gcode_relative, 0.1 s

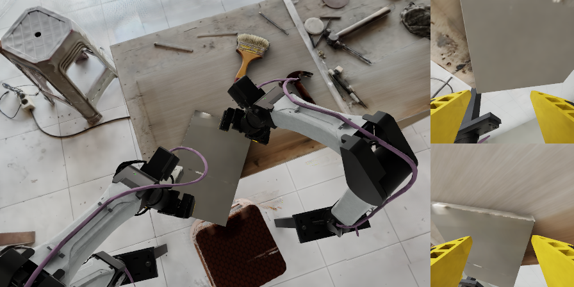R 311 -112 40, 10 21 -97, -45 -86 -23, 92. L 140 133 46, -16 -16 -97, -40 -89 21, 94. Camera 62 22 817, 28 -6 -96, -21 -98 0

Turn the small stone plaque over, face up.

T1 G91 G1 X-19.0 Y6.9 Z4.8 A2.3 B-3.3 C-1.6 S91.9
T2 G91 G1 X5.0 Y19.2 Z15.3 A1.5 B-1.3 C2.1 S94.4
